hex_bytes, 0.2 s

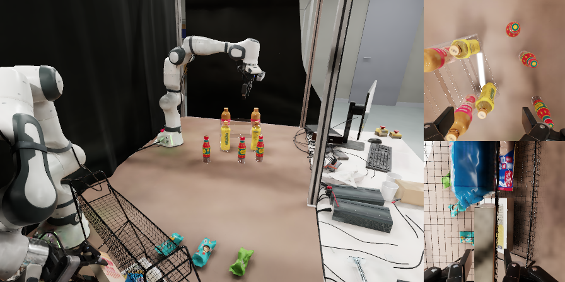R -318 613 526, 47 74 49, -53 68 -51, 45. L 215 396 1653, -8 99 9, -35 6 -93, 88. Camera 805, 0 39 92, 100 0 0

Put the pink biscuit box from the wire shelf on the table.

7FF8087F87FF7F9803F2D80080080080080080000A
